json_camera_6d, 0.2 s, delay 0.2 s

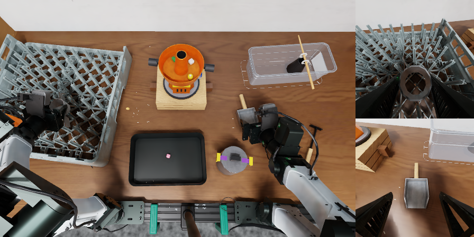R 276 5 760, -15 -52 84, 98 -18 6, 89. L -409 -41 717, 16 -57 80, 98 19 -6, 51. Camera 789, 0 -33 -94
{"right": {"position": [0.276, 0.005, 0.760], "rotation": [-0.124, -0.834, -0.538, 0.981, -0.184, 0.059], "gripper": 0.089}, "left": {"position": [-0.409, -0.041, 0.717], "rotation": [0.120, -0.796, -0.593, 0.980, 0.192, -0.059], "gripper": 0.051}}

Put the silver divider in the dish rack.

{"right": {"position": [0.276, 0.005, 0.760], "rotation": [-0.122, -0.834, -0.539, 0.981, -0.183, 0.061], "gripper": 0.090}, "left": {"position": [-0.406, -0.031, 0.737], "rotation": [0.114, -0.805, -0.582, 0.979, 0.192, -0.073], "gripper": 0.010}}
